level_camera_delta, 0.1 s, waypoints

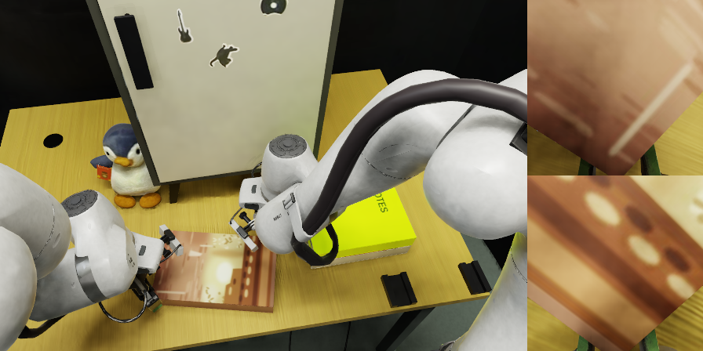R 31 927 484, -3 100 -4, -65 0 76, 32. L -247 922 335, 16 98 -11, 64 -19 -75, 33. Camera 954, 0 81 59, 100 0 0

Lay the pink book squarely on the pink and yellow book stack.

R492501496500501500499 L507500504501501500501
